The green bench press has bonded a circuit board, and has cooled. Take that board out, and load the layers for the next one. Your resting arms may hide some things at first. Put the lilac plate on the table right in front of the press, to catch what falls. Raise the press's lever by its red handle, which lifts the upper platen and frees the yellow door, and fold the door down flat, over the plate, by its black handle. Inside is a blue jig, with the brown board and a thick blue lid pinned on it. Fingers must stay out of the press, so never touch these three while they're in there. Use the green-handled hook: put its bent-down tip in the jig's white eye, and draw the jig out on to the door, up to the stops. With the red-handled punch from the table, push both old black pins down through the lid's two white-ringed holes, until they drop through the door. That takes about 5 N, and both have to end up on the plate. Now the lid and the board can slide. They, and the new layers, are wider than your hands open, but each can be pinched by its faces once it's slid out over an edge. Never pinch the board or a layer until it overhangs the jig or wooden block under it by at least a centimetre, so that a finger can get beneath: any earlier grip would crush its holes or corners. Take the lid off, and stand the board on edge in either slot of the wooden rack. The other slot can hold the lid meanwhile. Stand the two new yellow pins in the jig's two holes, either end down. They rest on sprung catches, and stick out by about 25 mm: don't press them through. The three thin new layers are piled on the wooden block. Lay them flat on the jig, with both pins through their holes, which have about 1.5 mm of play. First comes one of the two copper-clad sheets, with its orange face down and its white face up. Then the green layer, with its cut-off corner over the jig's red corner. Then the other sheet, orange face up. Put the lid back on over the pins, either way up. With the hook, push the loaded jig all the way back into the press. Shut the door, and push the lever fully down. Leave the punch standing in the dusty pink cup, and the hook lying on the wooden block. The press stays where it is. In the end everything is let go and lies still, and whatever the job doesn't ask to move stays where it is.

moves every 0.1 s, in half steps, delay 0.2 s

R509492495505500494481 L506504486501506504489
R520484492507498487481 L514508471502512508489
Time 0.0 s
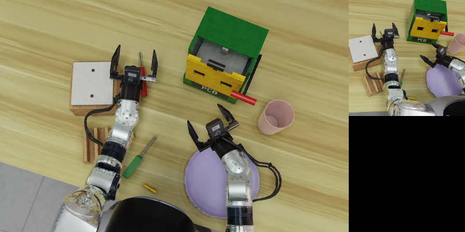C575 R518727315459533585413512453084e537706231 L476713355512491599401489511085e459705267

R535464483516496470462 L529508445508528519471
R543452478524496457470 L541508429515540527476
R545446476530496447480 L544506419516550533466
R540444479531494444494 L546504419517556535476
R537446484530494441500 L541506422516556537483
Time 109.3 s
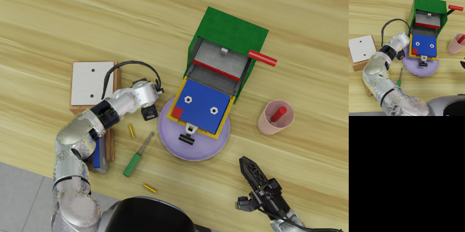C575 R537698282446499584499600501028e553692203 L478737335488592538594498533022e450684288

L498498513
L498498507
L497498505
L497498505
L497498505
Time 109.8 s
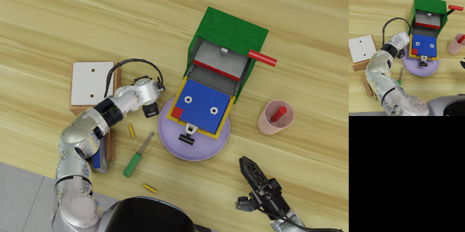C575 R537698282446499584499600501028e553692203 L478737337487591540594499533022e452683289

L497498505
hold
hold
hold
hold
L498498494
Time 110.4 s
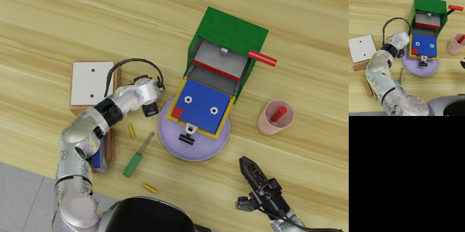C575 R537698282446499584499600501028e553692203 L478737338486590540594499533022e451683289

L495498491500498500500
L492492473501496497500
L485486459
L494478439496496501500
L504474425489498505500
L508478431487498506500
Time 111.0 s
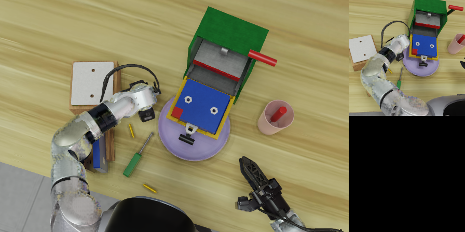C575 R537698282446499584499600501028e553692203 L475735332484590541594501535022e446684287

L500488427484498503500
L497496423484496501500e477494493
L496500426485498498500e476486497
L494510435487500493500
L495518443488500489500
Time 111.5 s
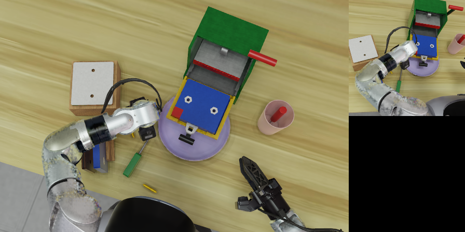C575 R537698282446499584499600501028e553692203 L475732318480592533593507536022e442685285

L494518454492500488500
L496512466495500489500e477488494
L496508474495500491500e481482500
L496510472494500494500
L497512470492500494500
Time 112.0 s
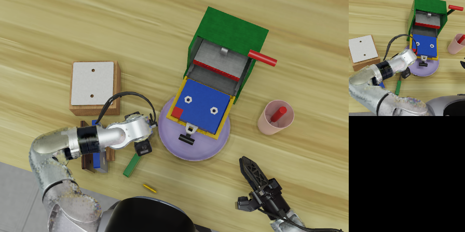C575 R537698282446499584499600501028e553692203 L473734309486595528593503536022e436684283

L496510474494500495500
L495510476494500495500
L495510478496498495500e490486501
L495506485e493484504
L495506485
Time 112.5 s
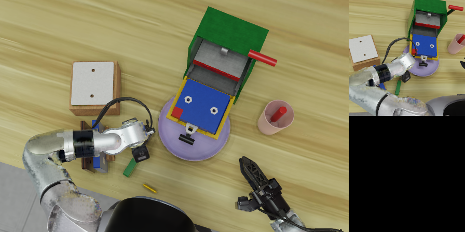C575 R537698282446499584499600501028e553692203 L473735305490596526593500536022e434682282

L498508486
L497504490
L498504492
L498504492
L498502494
